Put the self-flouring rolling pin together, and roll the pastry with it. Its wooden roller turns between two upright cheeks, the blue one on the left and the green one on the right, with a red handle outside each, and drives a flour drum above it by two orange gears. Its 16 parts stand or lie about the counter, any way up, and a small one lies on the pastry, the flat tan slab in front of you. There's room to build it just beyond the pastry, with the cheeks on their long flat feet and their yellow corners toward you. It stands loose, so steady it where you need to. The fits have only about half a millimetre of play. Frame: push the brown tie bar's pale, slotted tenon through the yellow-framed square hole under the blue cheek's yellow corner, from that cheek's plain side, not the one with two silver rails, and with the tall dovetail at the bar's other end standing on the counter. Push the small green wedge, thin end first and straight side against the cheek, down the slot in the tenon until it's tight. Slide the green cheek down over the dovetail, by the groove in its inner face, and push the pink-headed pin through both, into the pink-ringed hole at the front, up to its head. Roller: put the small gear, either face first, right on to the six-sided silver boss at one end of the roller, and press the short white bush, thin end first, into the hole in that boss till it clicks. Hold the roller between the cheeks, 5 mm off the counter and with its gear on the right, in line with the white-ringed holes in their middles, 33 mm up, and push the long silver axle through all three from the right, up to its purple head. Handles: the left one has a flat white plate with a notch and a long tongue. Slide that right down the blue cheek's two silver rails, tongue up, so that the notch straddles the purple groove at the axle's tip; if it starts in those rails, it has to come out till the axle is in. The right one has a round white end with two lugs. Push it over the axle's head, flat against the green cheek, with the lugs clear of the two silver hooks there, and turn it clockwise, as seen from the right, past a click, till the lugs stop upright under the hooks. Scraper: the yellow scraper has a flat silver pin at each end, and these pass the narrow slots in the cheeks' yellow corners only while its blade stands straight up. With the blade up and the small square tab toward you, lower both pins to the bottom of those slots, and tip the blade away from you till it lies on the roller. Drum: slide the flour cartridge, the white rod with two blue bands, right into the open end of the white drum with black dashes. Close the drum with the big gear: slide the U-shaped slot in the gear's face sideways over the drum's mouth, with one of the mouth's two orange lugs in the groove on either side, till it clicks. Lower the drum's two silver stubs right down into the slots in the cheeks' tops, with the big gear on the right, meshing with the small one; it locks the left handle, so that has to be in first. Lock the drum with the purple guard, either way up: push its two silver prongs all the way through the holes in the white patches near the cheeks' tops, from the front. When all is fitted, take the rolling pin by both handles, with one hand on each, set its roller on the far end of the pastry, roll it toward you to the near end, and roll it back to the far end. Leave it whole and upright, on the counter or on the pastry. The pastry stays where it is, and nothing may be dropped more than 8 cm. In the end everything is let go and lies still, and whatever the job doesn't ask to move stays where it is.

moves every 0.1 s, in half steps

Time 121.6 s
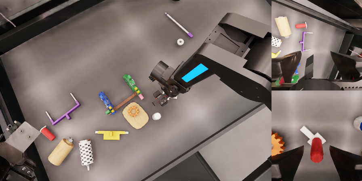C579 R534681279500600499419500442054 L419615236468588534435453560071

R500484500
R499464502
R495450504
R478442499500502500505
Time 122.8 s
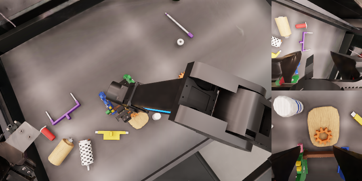C579 R500675263499600500418499443068 L419615236468588534435453560071

R473536470
R488518489
R497506498
hold
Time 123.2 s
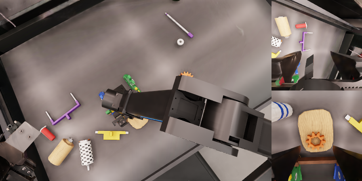C579 R497679261500600500418500443068 L419615236468588534435453560071

hold
hold
hold
hold
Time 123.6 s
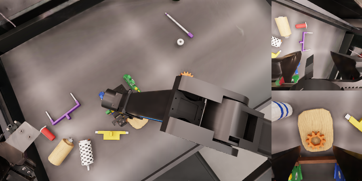C579 R497679261500600500417500444068 L419615236468588534435453560071

hold
R502508501
R502516501
R502526501
R499532502
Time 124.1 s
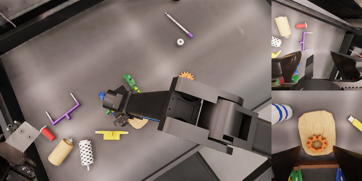C579 R498682260501600500417501444068 L419615236468588534435453560071

R496530502
R496528502
R496518502
R499510502
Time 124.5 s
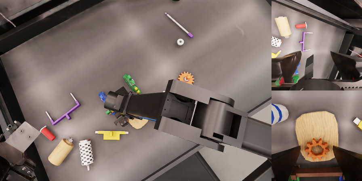C579 R499687260501600500417501444068 L419615236468588534435453560071

R496504502
R496502502
hold
hold
hold
